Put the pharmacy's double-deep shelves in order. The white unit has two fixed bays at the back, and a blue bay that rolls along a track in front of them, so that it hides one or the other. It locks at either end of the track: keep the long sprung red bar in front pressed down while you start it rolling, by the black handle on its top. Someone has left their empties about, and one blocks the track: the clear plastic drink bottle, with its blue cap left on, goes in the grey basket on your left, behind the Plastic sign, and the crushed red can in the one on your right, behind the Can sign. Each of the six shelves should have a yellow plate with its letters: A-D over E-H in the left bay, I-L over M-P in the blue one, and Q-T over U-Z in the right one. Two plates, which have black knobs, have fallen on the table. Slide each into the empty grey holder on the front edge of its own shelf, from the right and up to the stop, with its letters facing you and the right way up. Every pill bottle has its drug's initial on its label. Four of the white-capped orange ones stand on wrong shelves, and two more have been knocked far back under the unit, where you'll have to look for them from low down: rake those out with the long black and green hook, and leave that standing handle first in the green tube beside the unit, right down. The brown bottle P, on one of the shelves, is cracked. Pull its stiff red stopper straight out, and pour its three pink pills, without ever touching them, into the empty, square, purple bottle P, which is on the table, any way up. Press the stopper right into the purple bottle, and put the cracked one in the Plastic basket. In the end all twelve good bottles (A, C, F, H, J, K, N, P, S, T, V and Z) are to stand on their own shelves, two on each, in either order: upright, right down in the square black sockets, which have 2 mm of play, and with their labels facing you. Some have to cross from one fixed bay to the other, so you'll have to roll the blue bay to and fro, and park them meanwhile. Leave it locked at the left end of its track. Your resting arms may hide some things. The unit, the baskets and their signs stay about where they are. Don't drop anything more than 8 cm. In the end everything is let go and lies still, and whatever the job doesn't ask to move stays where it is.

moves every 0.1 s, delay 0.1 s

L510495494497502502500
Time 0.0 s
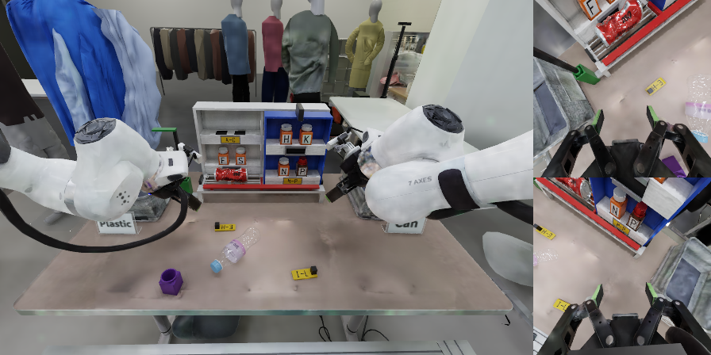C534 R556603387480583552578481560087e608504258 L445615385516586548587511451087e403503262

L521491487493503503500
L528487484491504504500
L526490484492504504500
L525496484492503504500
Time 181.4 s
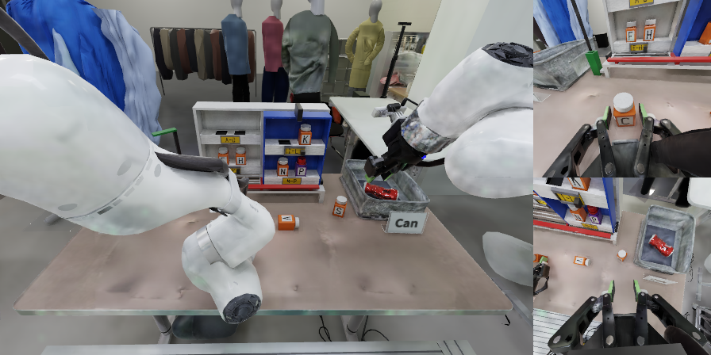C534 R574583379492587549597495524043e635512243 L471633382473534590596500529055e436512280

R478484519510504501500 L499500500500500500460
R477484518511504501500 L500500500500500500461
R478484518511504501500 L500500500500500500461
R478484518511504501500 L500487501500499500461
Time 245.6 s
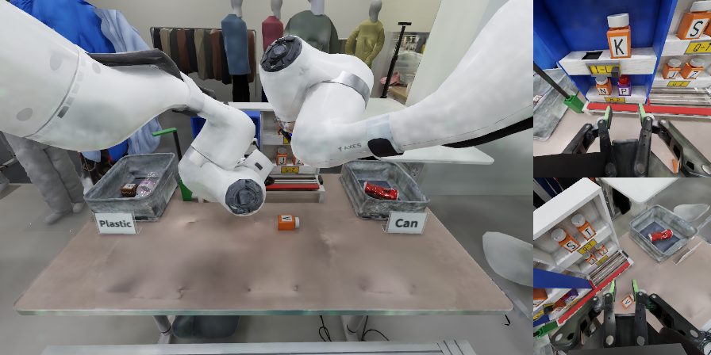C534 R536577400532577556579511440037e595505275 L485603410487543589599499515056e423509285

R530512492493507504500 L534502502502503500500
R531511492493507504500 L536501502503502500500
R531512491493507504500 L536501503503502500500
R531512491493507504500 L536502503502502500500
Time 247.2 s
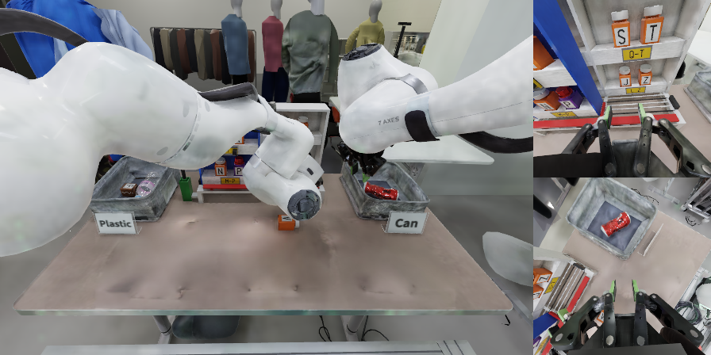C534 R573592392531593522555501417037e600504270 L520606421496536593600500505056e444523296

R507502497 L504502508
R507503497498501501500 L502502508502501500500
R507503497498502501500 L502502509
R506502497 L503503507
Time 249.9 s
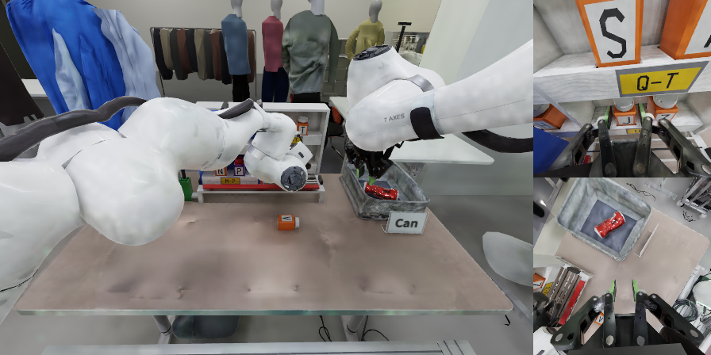C534 R577593391529594518553500415037e601504269 L520611456497534594600500503055e450544316

L500500501500500500460
L500500501500500500460
L500500500500500500461
L500500500500500500461
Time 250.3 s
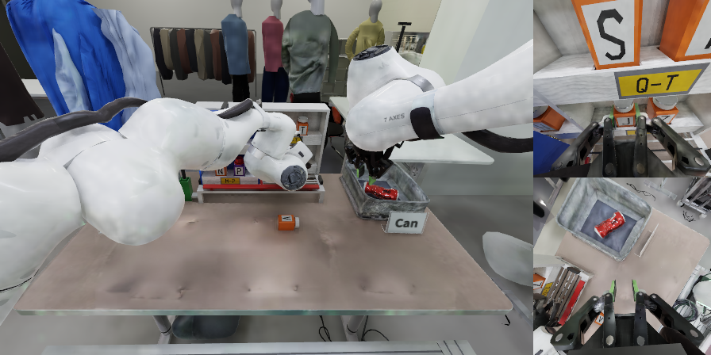C534 R577593391529594518553500415037e601504269 L520611456497534594600500503039e450545316

L499493499500500500462
L499485499
L499485486
L500493473
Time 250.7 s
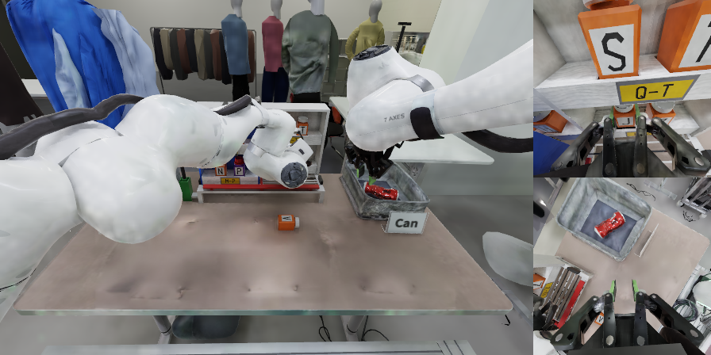C534 R577593391529594518553500415037e601504269 L520608456497534594600500503039e449543315

L500500463
L499498464
R489507500499503504526 L497497466
R477513499497507509526 L497498467
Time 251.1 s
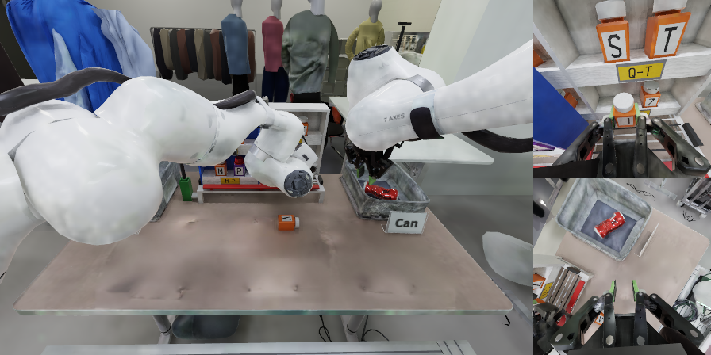C534 R577593390529594518552500415038e601504270 L521607442497534594600500503039e448534307

R470517500496508510524 L498498466
R471515501497507510514 L498498465
R471515500497507510506 L498498465
R472515499497507510500 L498497466
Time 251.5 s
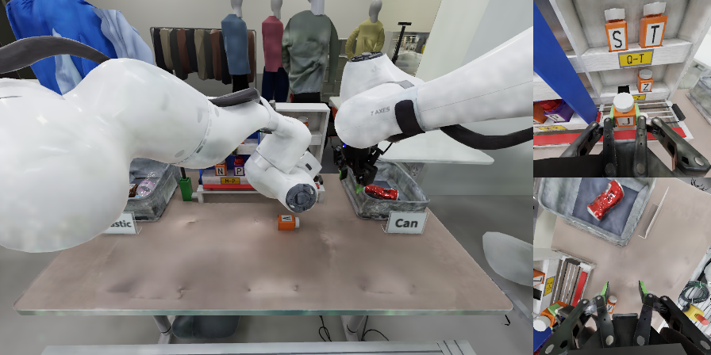C534 R565600390516598511542503409063e600504275 L521607428497534594600500503039e446526300

R471516500497507510500 L492495468
R471516500497508510500 L487491470
R471516499496508510500 L478486478
R471516500496507510500 L473483486
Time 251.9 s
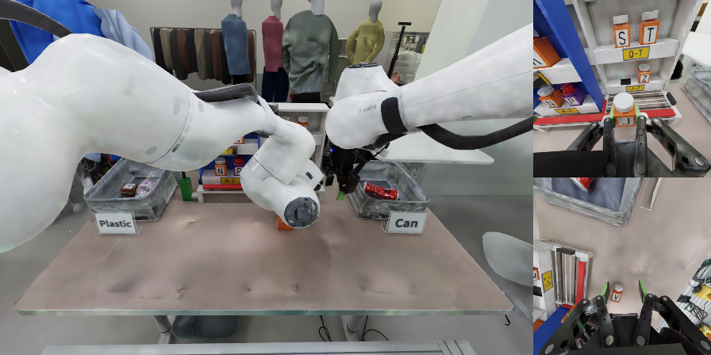C534 R554606389502600505531505405063e599505280 L518604415497534594600500503039e441520293

R471516501497507510500 L469482494
R471516500497507510500 L469483496
R471516499497507510500 L470483497
R471517499497507510500 L470483497
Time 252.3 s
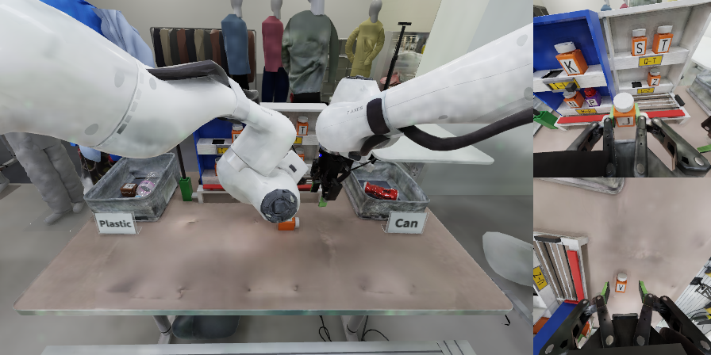C534 R542613389487599501520504402063e598506286 L506597412497534594600500503039e432513287

R472518499497507510500 L471482497
R472519499497508510500 L470482497
R474518499497508510500 L470483496
R474518499497507510500 L470483497
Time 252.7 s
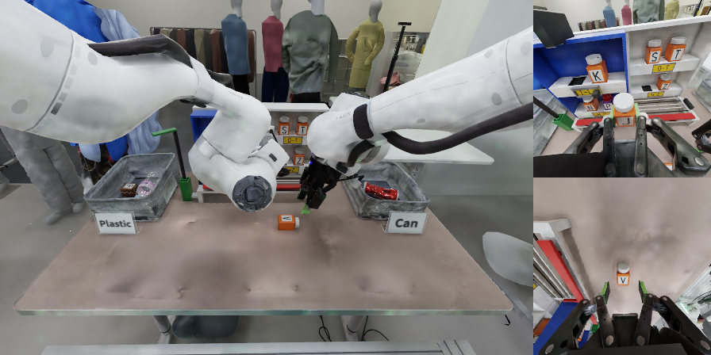C534 R531620388472596499508501400063e597508291 L494589411497534594600500503039e422508283

R484511499498503506500 L471483497
R494504501 L471483497
L470483497
L470483497
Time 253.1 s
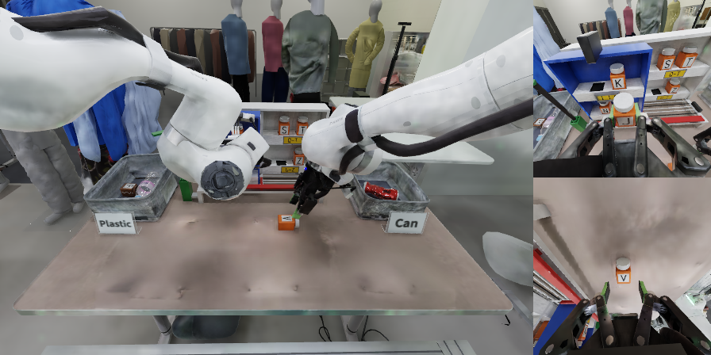C534 R526624389465594499503500400063e596509294 L482582411497533594600500503039e412505277

L470483499
L471485501
L482491501
L486495505
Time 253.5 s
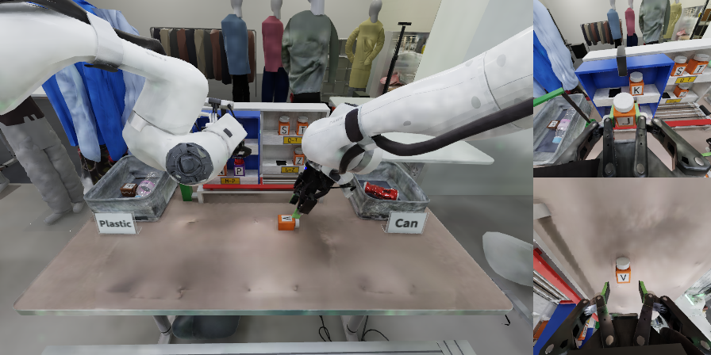C534 R526624388465594498503500400063e596509294 L471575411497534594600500503039e403504272

L487496508
L483495511
L490496506
L497500506
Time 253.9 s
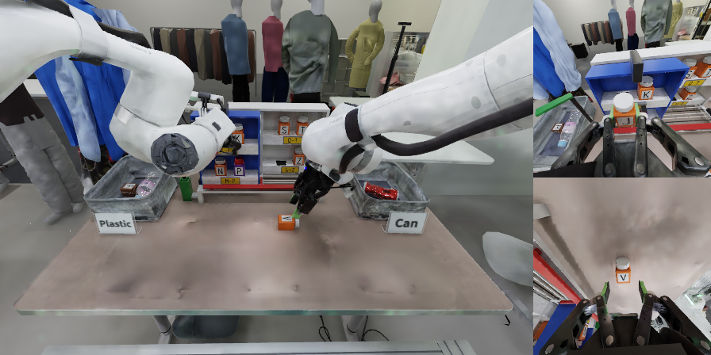C534 R526624388466594498503500400063e596509294 L465573414497534594600500503039e402504272

L499502508
L498503511
L499502509
L499501507
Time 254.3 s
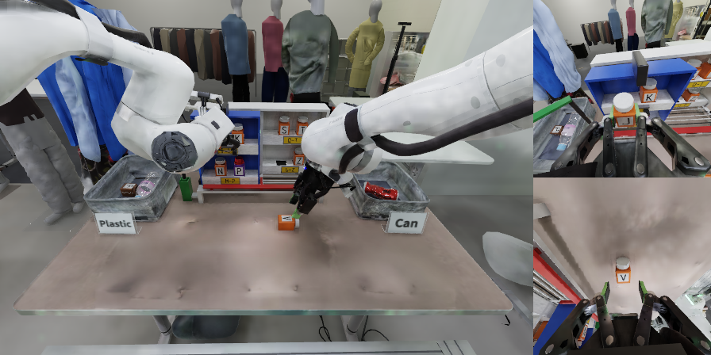C534 R526624388466594498503499400063e596509294 L464573417497534594600501503039e403504274

L499502507
L498502508
L499501507
L499500503
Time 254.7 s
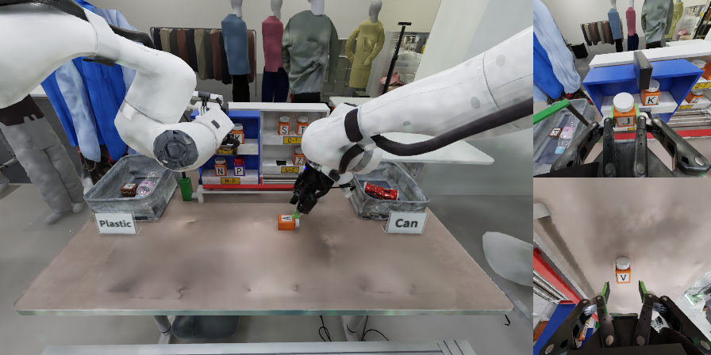C534 R526624388466594498503499400063e596509294 L464574420497534594600501503039e405504275

hold
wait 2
R499511500 L499501510
R497523500500501500500 L499502520
R495528501 L500502527
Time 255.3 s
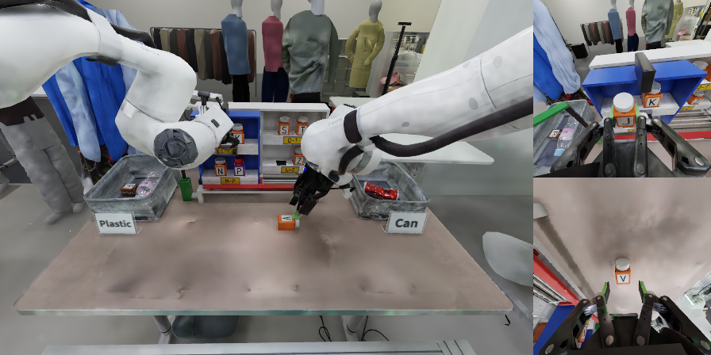C534 R525626388466594498503499400063e596510296 L463574423497534594600500503039e406505277

R494524501 L502502526
R493516500 L501502521
R494515500 L500503518
R495512501 L500507510
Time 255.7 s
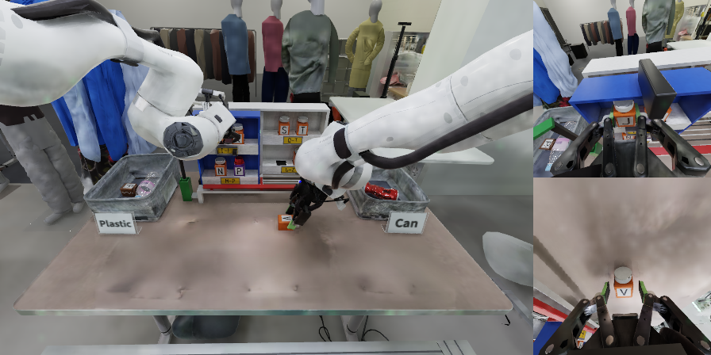C534 R523636388466594498503499400063e594512301 L463575432497534594600500503039e412507284

R497508501 L501507504
R498503500500501500460 L501509500
R499501500501501500460 L500509500
R499500500501500500460 L500505500
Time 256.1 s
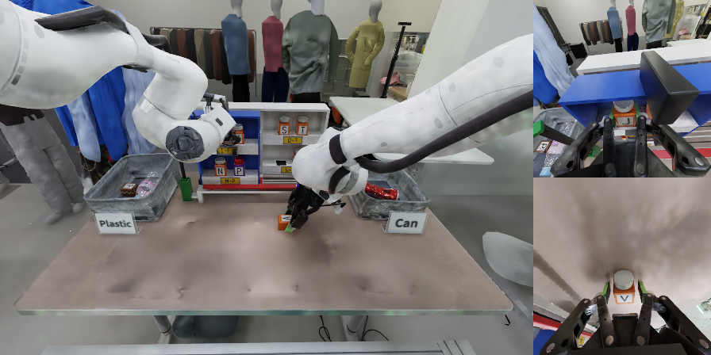C534 R522639388466594499502499400056e593514304 L463579434497534594600500503039e414507286

R500500499500500500460 L500502500
R500500499500500500460 L500502499
R500500500500500500462 L500502499
R500486500500500500462 L500502499
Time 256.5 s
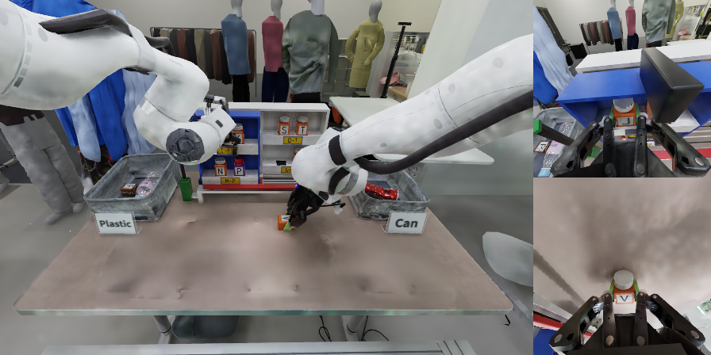C534 R521639388466594499502500400039e593513303 L463579434497533594600500503039e414508286

R500473500500500500462 L500502499
R501463502503496496490 L500502499
R502466505507493493490 L500502499
R501475509509491491490 L500502499
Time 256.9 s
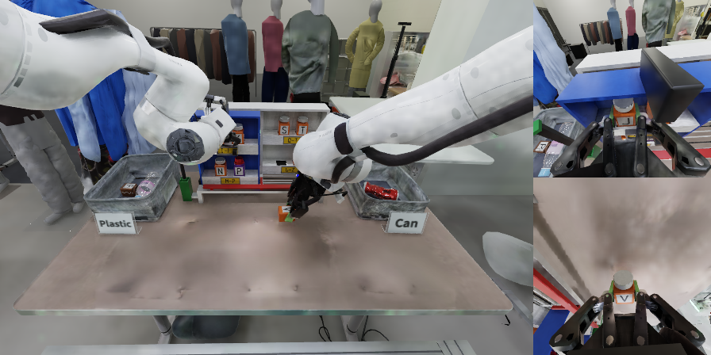C534 R522628390469595501506503400039e594511298 L463579434497533594600500503039e414508286

R501480510510490490490 L500502499
R502482511511490489490 L500502499
R501482511511490489490 L500502499
R501483511511490489490 L500502499
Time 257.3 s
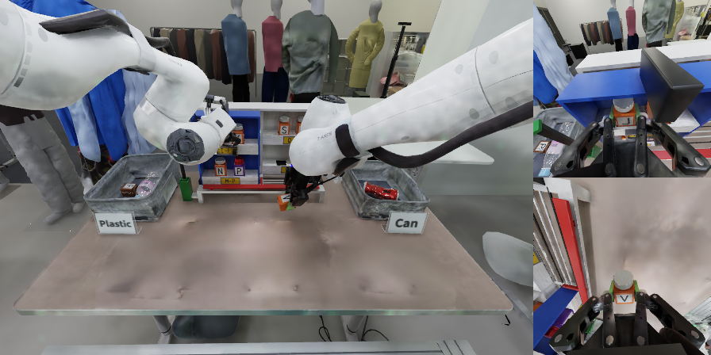C534 R522620394482598513523517404039e594510294 L463579434497533594600500503039e414508286

R501483512511490489490 L500502499
R501484512512490489490 L500502499
R501483513512490489490 L500502499
R501485515511490489490 L500502499
